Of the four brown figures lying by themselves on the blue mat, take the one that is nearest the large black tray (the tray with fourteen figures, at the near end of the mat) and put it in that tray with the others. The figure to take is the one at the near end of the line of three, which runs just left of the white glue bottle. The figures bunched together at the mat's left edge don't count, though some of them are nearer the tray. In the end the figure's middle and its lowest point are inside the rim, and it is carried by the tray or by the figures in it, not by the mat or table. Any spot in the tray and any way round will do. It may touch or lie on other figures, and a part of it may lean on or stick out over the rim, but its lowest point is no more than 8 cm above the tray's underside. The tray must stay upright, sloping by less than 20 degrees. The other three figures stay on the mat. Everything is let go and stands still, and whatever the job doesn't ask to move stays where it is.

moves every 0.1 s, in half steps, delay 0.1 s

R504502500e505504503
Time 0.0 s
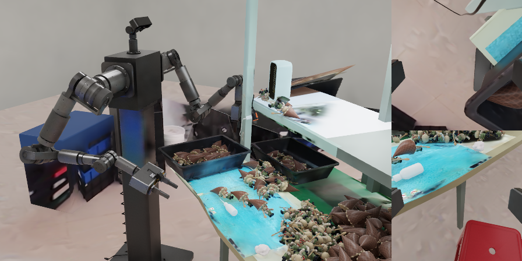C520 R477700594587538468465501406080e332676636 L564700783498600500465499406080e513677809

R516498495496502503500e523516508
R531500494494502506500e544530514
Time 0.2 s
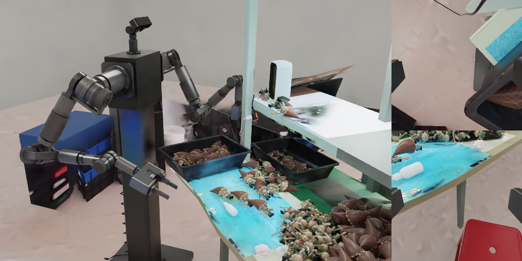C520 R477702594586539468465501406080e333676637 L564700783498600500465499406080e513677809

R544498494496504507500e567542522
R556498493495506509500e586548530
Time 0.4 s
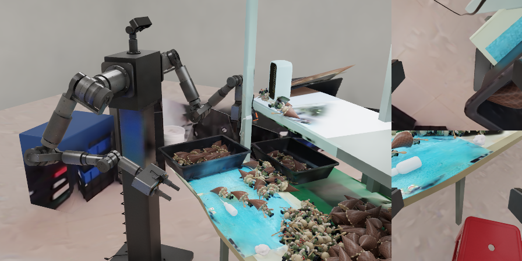C520 R480704594584542467464499407080e338680639 L564700783498600500465499406080e513677809

R565494493496508512500e607552534
R568488495500510513500e624550536
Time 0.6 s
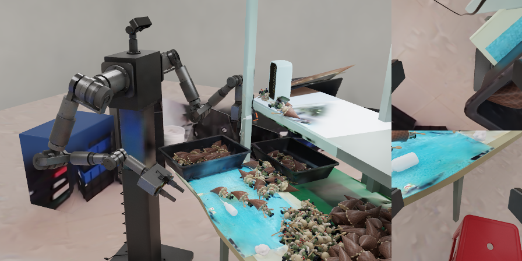C520 R485705594581547465462496408080e347684642 L564700783498600500465499406080e513677809

R572478497500510513500e635542540
R572468502502510513500e644532540
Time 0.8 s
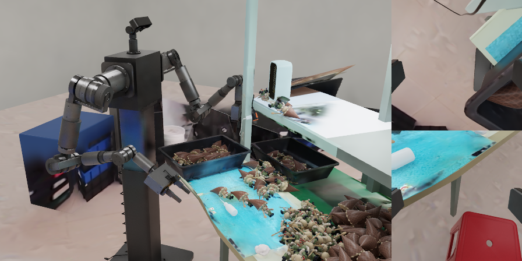C520 R491706594576553462459493409080e360689646 L564700783498600500465499406080e513677809

R570458510505512512500e650520541
R562450515507512513500e649506538
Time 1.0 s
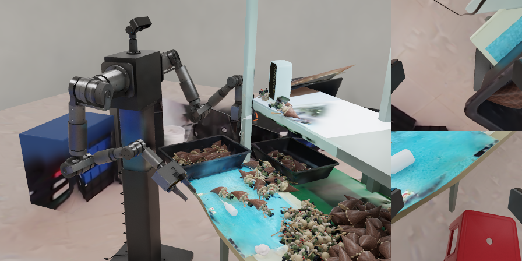C520 R497704595571558460457492410080e374692651 L564700783498600500465499406080e513677809

R555446525510510512500e645494538
R549438526510510510500e632484536
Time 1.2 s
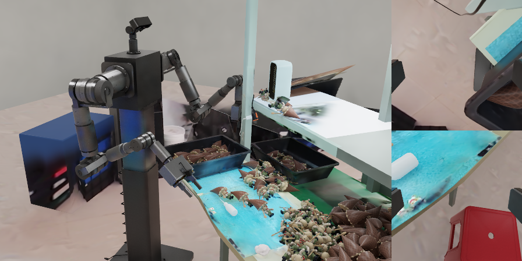C520 R502701598565564460454492412080e389692655 L564700783498600500465499406080e513677809

R539440532511508508500e621476532
R533440531509506505500e599472527
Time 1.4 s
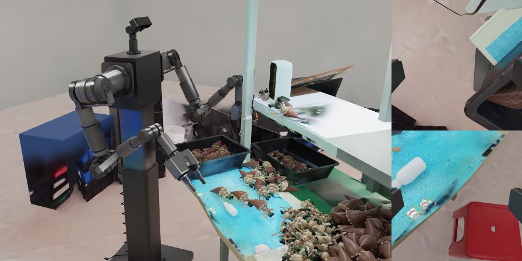C520 R506697601560570461451493413080e402691659 L564700783498600500465499406080e513677809

R522450527509506505500e581474522
R516458522508504502500e560478516
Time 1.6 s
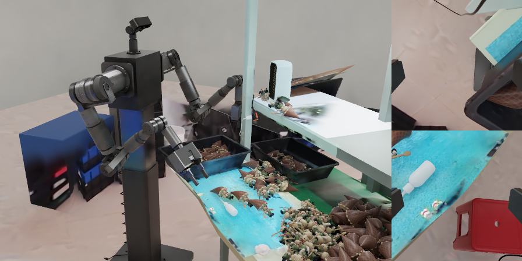C520 R508692605557573462449495414080e411688661 L564700783498600500465499406080e513677809

R510470510e536486508
R505482498e517494502
